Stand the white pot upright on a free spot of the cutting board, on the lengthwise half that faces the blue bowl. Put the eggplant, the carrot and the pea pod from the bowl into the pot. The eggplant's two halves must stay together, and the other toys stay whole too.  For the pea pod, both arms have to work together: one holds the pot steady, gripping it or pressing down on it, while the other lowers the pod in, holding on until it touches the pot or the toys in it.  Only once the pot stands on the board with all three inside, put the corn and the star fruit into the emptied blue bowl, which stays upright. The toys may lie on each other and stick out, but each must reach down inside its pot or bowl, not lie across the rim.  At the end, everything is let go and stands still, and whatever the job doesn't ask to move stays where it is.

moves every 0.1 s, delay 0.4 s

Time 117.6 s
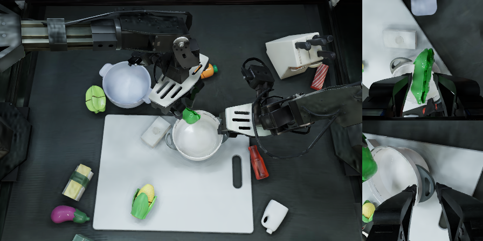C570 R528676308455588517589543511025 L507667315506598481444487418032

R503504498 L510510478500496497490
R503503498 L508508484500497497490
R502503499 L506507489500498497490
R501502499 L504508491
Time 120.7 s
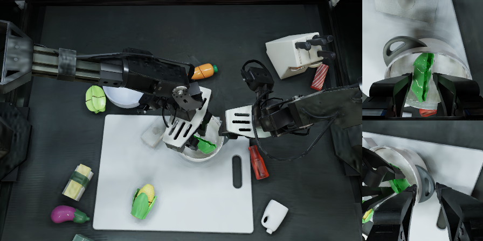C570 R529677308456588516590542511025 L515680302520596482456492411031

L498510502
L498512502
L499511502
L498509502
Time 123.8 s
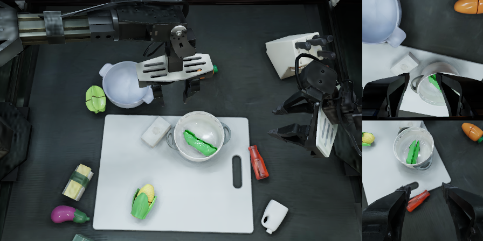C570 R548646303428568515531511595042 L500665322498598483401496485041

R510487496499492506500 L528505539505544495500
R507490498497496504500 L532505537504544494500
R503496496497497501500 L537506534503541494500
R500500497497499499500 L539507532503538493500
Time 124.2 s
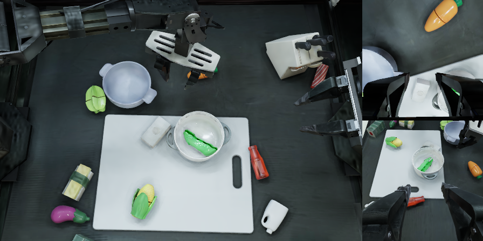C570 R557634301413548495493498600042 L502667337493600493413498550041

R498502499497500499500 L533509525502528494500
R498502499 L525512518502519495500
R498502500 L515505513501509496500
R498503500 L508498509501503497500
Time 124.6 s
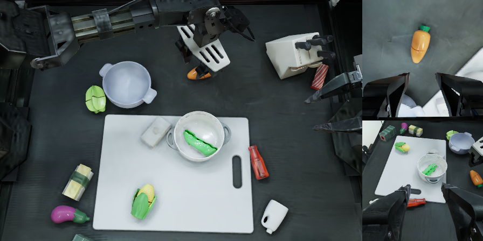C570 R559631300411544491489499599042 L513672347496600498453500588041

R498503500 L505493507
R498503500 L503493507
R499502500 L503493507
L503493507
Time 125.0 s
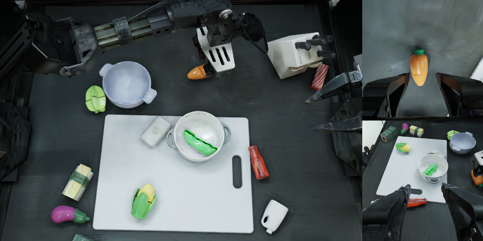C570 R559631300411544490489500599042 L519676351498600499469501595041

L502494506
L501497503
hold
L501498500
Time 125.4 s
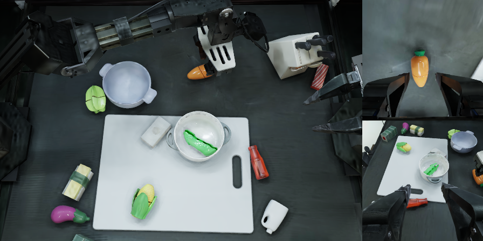C570 R558631300411545490489501599042 L519676351499600499469501595041

hold
hold
hold
hold
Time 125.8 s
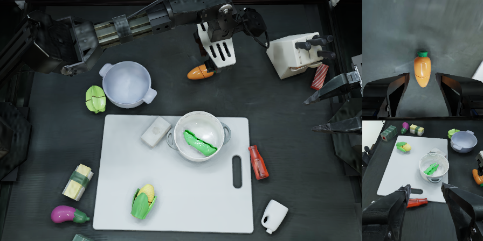C570 R558631300411545490489501599042 L519675352500600500468501595041

L500508500500500500515
L500516501500500500515
L498526500500500501509
L496530500
L496527500
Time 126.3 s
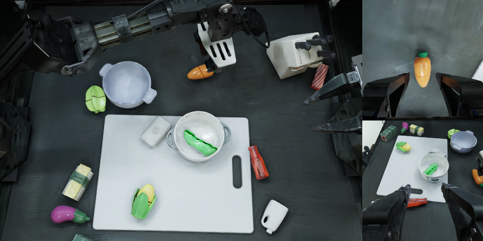C570 R558631300411545490489500599042 L520675352501600500468501595047

L496524500
L496517499
L496511500
L496508499
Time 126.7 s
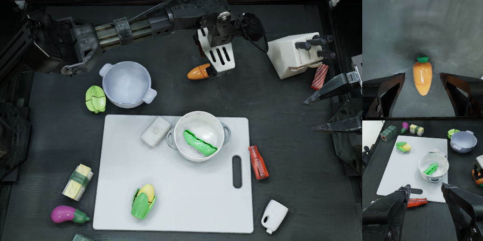C570 R558631300411545490489500599042 L520681353502600500468500595055

L496507500
L496507500
L496507500
L497505500
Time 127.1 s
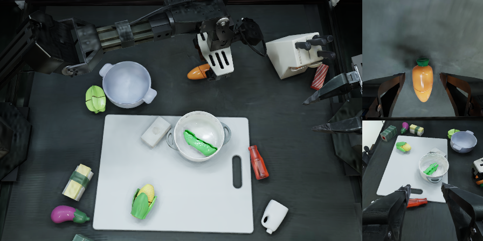C570 R558631300411545490489500599042 L520684353502600500468500595055

L498504500
L499502500
hold
hold
hold
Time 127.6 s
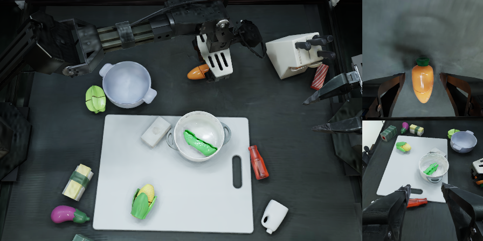C570 R558631300411545490489500599042 L520686353501600500468500595055

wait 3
L500500499500499500460
L500500499500499500460
L500500500500499500460
L501499500500499500468
L501500500500500500468
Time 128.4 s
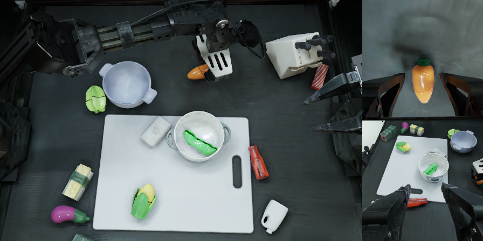C570 R558631300411545490489500599042 L519686353500600500468500595042

L501500500500500499468
L501486498500502499490
L500472495500504499490
L499459476501514498490
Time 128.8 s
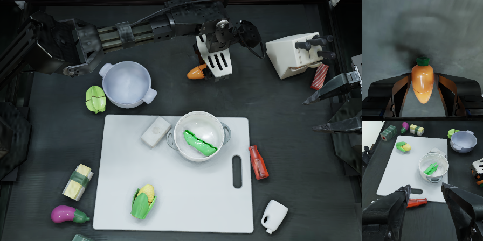C570 R558631300411545490489500599042 L519686353500600500468500595033

L501446458501524494490
L502445439501533493490
L501451430500538493490
L498460427499539494490
L496463430498537493490
L496473433498532494490
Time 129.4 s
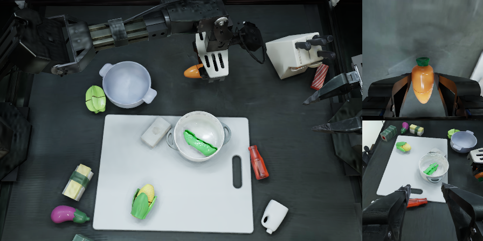C570 R558631300411545490489500599042 L518674343501600500490500600033

L496481434498528495490
L497498454499518496490
L497513473499511497490
L499510491499505498490
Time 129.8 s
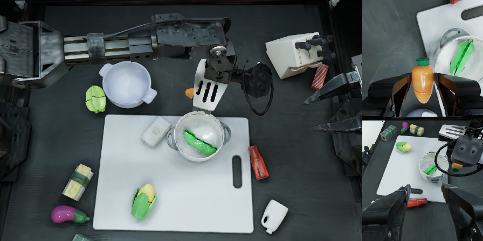C570 R558631300411545490489500599042 L518664320506600497536501593033

hold
L500496498
L500496498
L500496499
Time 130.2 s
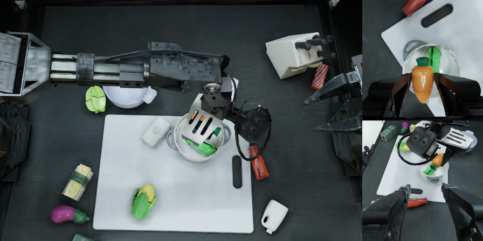C570 R558631300411545490489500599042 L517667308507600495551501586033

L500495499
L500495500
L500496499
hold
hold
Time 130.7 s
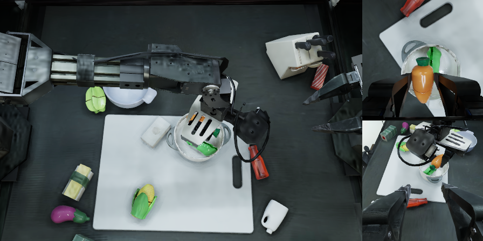C570 R558631300411545490489500599042 L517668308507600495552501586033

hold
hold
hold
L500502500
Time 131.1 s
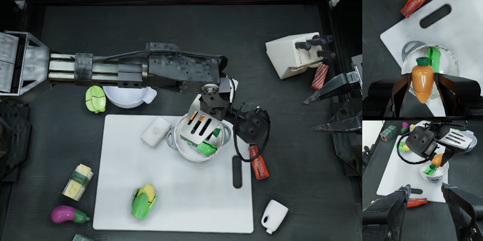C570 R558631300411545490489500599042 L517667308508600494552501586033

L499504501
L499506501
L499507501
L499506500
L499506501
L499507501
L499507501
L499507501
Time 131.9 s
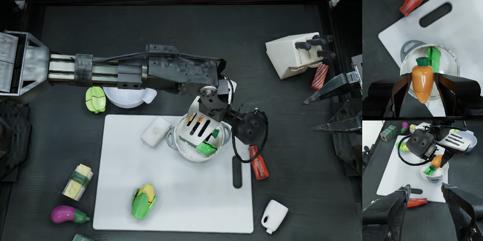C570 R558631300411545490489500599042 L517669308508600495552501586033

L499508501
L500506501
L500507501
L500508501
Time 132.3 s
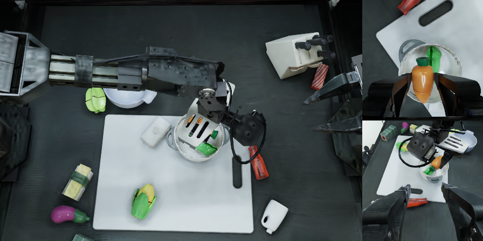C570 R558631300411545490489500599042 L516671308508600495552500585033

L500508501
L500509501
L499511501
L499510501
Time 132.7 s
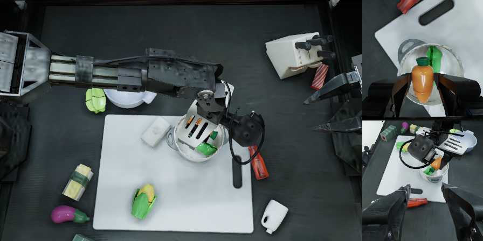C570 R558631300411545490489500599042 L516673308509599495552500585033

L499512501
L499513501
L499513501
L499514501
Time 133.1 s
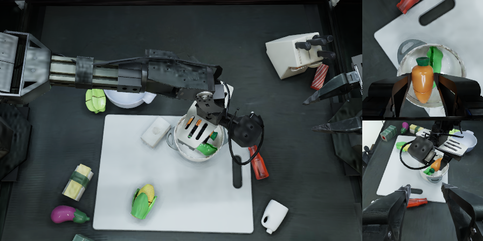C570 R558631300411545490489500599042 L517674308509599495552500585033

L498517501
L498516501
L498517500
L498519500
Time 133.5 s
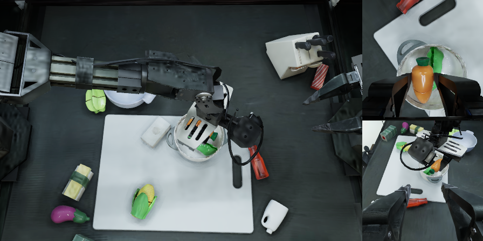C570 R558631300411545490489500599042 L517675308510599495552499585033

L498517500
L498514501
L498513501
L498512501
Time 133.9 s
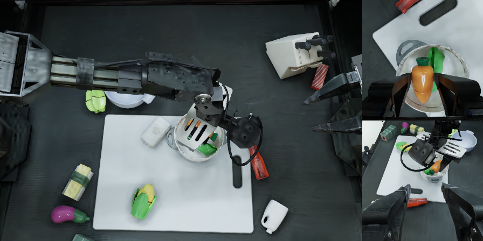C570 R558631300411545490489500599042 L517676308511599495552499585033

L498511501
L498512500
L498509501
L500500500500500500490
hold
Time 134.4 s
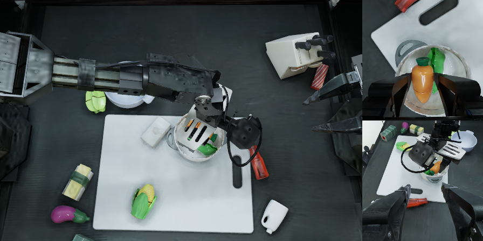C570 R558631300411545490489500599042 L517678308510599495552499585033

L500499500
L500499500
L500498500
L500497500
L500496500
L501495500
L501494500
L502494500
L503494500
L503494500
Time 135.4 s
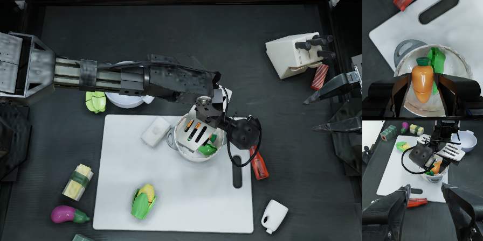C570 R558631300411545490489500599042 L517678308510599494552500585033

L504494500
L504494500500500498514
L504494500500500498510
L502495500500500499508
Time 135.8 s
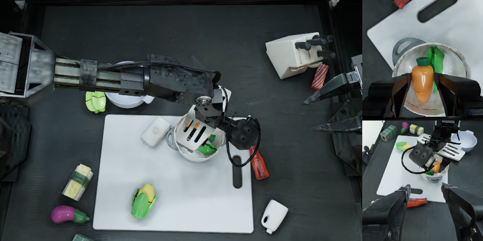C570 R558631300411545490489500599042 L516678308508599494552501585033

L502496500
L501497500
L501498500
L499485501
L497472502500501500500
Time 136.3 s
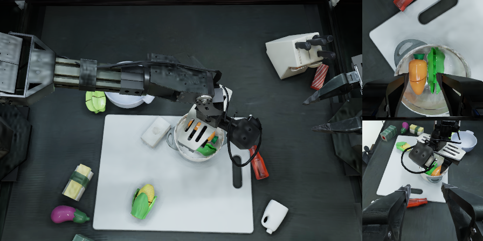C570 R558631300411545490489500599042 L517678308509599494552500585042

L482458495502514502500
L467453488503526504500
L451466477506536506500
L441482468507542508500
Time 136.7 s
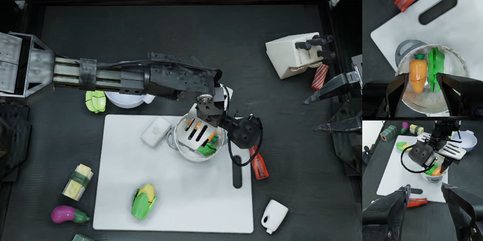C570 R558631300411545490489500599042 L516674308508599494552500585042

L440496464509545509500
L442501467510546508500
L445505472511545506500
L447507475512545505500
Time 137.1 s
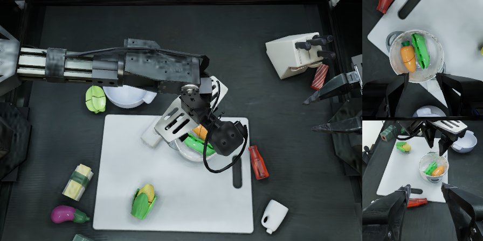C570 R558631300411545490489500599042 L503660303502600498581499559042

L449509475513545503500
L449510475513545501500
L449511475513546500500
L450513476513546499500
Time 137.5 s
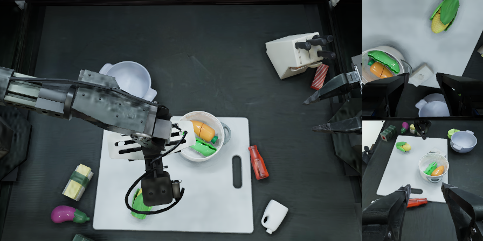C570 R558631300411545490489500599042 L488659293498600510599501512042

L449515477512546497500
L448516476511546496500
L445518474511546494500
L442520472511546493500
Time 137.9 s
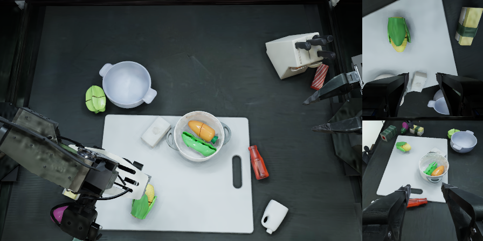C570 R558631300411545490489500599042 L473660283509597523591502458042

L443522473509542494500
L446523475508537494500
L460526484506525496500
L473529491506518498500
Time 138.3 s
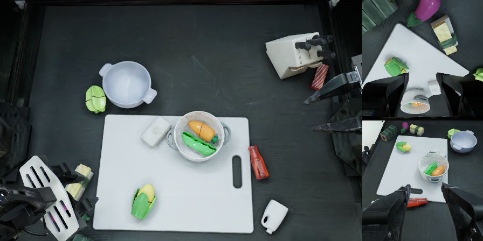C570 R558631300411545490489500599042 L453662269534592522549503413042

L487523500505509499500
L493517505506504501500
L496513507506502501500
L496513508506501501500
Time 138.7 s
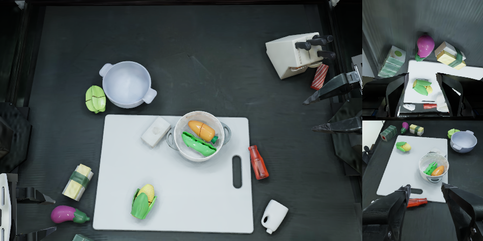C570 R558631300411545490489500599042 L439667259546588510516503401042

L496512507505501502500
L496512507505501502500
L497508505504500501500
L498506504
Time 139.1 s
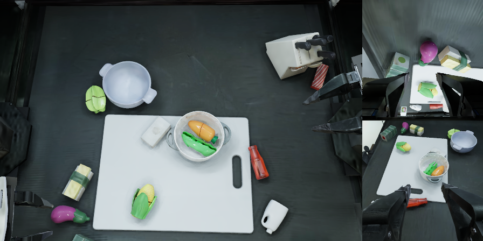C570 R558631300411545490489500599042 L439668258548587509513503401042

L499503501
hold
hold
hold
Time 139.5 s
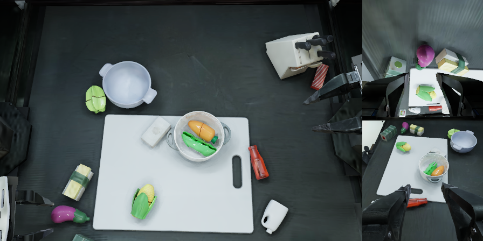C570 R558631300411545490489500599042 L438671260546588512512507401042

hold
L497509502500500500513
L494518504500499501513
L495526504500499501508
L498530504
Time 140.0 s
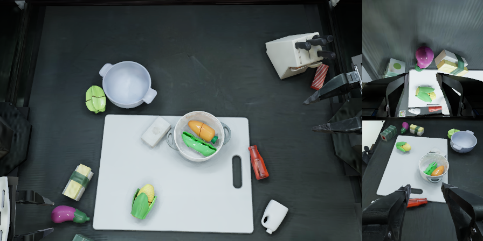C570 R558631300411545490489500599042 L438672260546588512512507401042

L502526504
L505520503
L504511503
L504505502
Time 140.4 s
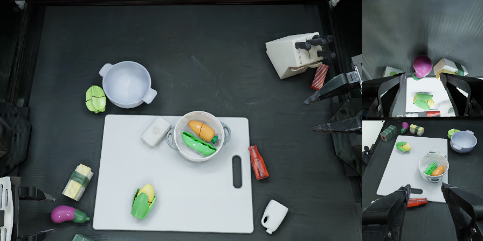C570 R558631300411545490489500599042 L436678261546588514514508401055

L502502502
L501501503
L501500502
L501500502
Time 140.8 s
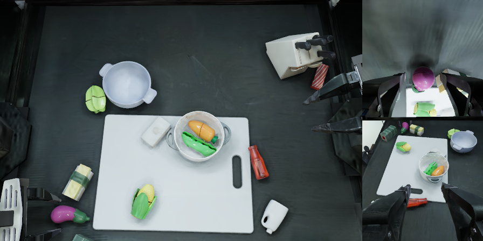C570 R558631300411545490489500599042 L437684262546588513513508401055

hold
hold
hold
hold
hold
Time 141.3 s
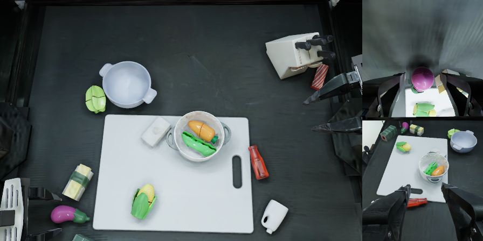C570 R558631300411545490489500599042 L437685262546588513513508401055

L500500500500500500460
L500500500499500500460
L500500499499500500460
L500499499500500500467
L500500500500500500468
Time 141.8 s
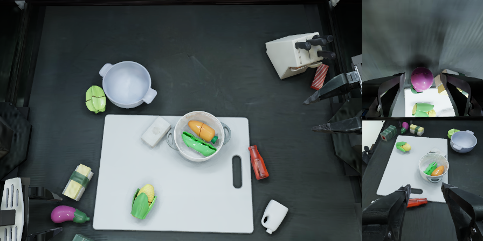C570 R558631300411545490489500599042 L437685262546588513513508401042

L500500499500500500468
L497486498
L494473498
L503457496499492501490
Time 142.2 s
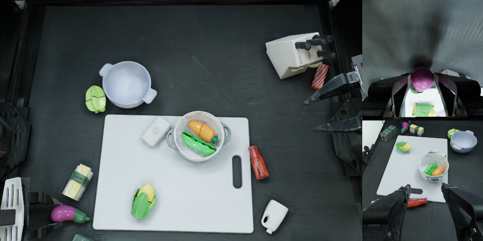C570 R558631300411545490489500599042 L437685262545588513513508401033

L512448494498484501490
L534456499496472502490
L552467504495464503490
L563478510495458504490
L565484512495455503490
